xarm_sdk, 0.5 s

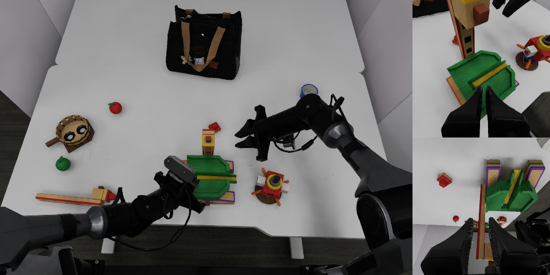R 332 -93 164, 6 63 -77, -100 2 -6, 23. L 223 28 127, 54 -45 -71, -58 -81 6, 5. Camera -3 -9 848, 44 1 -90, 3 -100 0
right.set_servo_cartesian([331.6, -93.3, 163.6, -175.7, 39.2, -88.3])
right.set_gripper_position(196)
left.set_servo_cartesian([222.6, 28.4, 126.6, 174.9, -44.7, -32.3])
left.set_gripper_position(42)

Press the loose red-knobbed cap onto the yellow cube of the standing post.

right.set_servo_cartesian([290.6, -168.6, 172.5, -169.6, 38.4, -87.4])
right.set_gripper_position(296)
left.set_servo_cartesian([236.1, 46.0, 129.7, 158.7, -39.7, -14.9])
left.set_gripper_position(133)
